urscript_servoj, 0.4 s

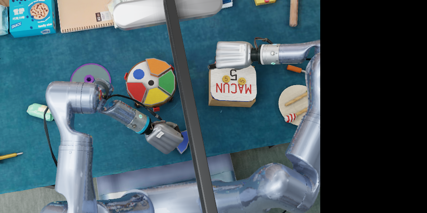R joints 63 -62 -24 -59 -121 78 19, 406 -229 168, -1 0 -100, 15 99 0, 63, tips -12 91 132, -22 141 148, -29 85 92, -45 83 82, -60 78 70. L joints -103 -90 31 -78 121 64 27, 242 -11 73, 36 -8 -93, -75 -62 -24, 61, tips -1 84 127, 14 135 146, 19 66 66, 34 65 59, 50 71 53. Camera -5 43 1221, 28 -4 -96, -15 -99 0
servoj([1.1010, -1.0860, -0.4146, -1.0283, -2.1146, 1.3546, 0.3403]) # right
rq_move(87) # right
set_thumb([-0.012, 0.091, 0.132]) # right
set_index([-0.022, 0.141, 0.148]) # right
set_middle([-0.029, 0.085, 0.092]) # right
set_ring([-0.045, 0.083, 0.082]) # right
set_little([-0.060, 0.078, 0.070]) # right
servoj([-1.8046, -1.5741, 0.5351, -1.3558, 2.1038, 1.1099, 0.4714]) # left
rq_move(90) # left
set_thumb([-0.001, 0.084, 0.127]) # left
set_index([0.014, 0.135, 0.146]) # left
set_middle([0.019, 0.066, 0.066]) # left
set_ring([0.034, 0.065, 0.059]) # left
set_little([0.050, 0.071, 0.053]) # left

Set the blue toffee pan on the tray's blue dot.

rq_move(67) # right
set_index([-0.022, 0.140, 0.148]) # right
servoj([-1.7964, -1.7246, 0.4926, -1.1392, 1.9819, 1.1722, 0.0175]) # left
rq_move(71) # left
set_thumb([-0.001, 0.085, 0.127]) # left
set_index([0.014, 0.134, 0.146]) # left
